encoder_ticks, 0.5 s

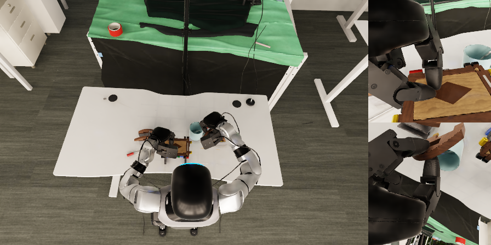R joints -46 -48 33 2 -27 -4 36, 343 -106 202, 1 -1 -100, 65 76 0, 10, tips 4 74 128, 3 92 123, -44 44 62. L joints -23 35 -25 -9 37 11 -29, 302 82 141, -3 -18 -98, -82 57 -8, 0, tips 19 -79 125, 19 -80 127, -33 -36 59. Camera -133 37 1129, 50 -3 -87, -1 -100 2
1521,1497,2425,2071,1744,1999,2461,10,4,74,128,3,92,123,-44,44,62,1792,2450,1768,1943,2467,2169,1715,0,19,-79,125,19,-80,127,-33,-36,59

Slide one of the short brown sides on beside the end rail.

1485,1535,2473,2122,1796,1757,2443,0,4,74,128,3,92,123,-44,44,62,1788,2452,1769,1942,2458,2167,1716,0,19,-80,124,19,-81,127,-33,-36,59
